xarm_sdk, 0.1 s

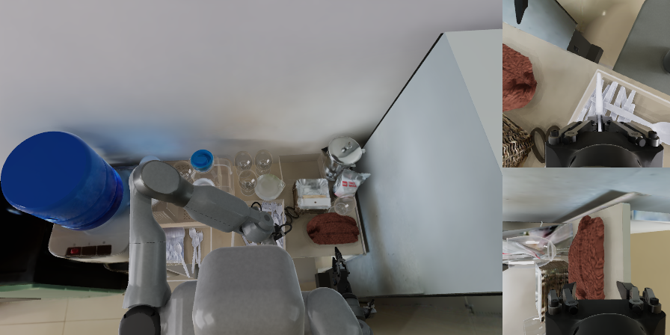R 178 -362 53, 89 -3 -46, -46 1 -89, 64. L 256 -145 34, 0 -29 -96, -41 87 -26, 7. Camera 34 -48 1280, 39 -2 -92, -6 -100 -1
right.set_servo_cartesian([178.1, -362.2, 52.7, -117.4, -0.1, -91.9])
right.set_gripper_position(607)
left.set_servo_cartesian([255.7, -144.7, 33.5, -164.7, -6.6, -156.4])
left.set_gripper_position(66)

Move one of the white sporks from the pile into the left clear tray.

right.set_servo_cartesian([178.2, -362.5, 52.9, -117.4, -0.1, -91.9])
right.set_gripper_position(597)
left.set_servo_cartesian([255.8, -144.7, 33.4, -164.8, -6.7, -156.2])
left.set_gripper_position(0)
